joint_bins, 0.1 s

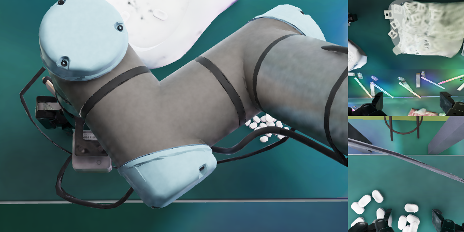R joints 126 -75 125 -140 -90 36, 294 75 8, 0 -1 -100, -1 100 -1, 66. L joints 72 -126 112 -102 -82 -17, 371 362 418, 47 0 -88, -1 100 0, 87. Camera 96 41 790, 27 -8 -96, 0 -100 9

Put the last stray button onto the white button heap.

128 128 128 128 128 128 193 128 128 128 128 128 128 254
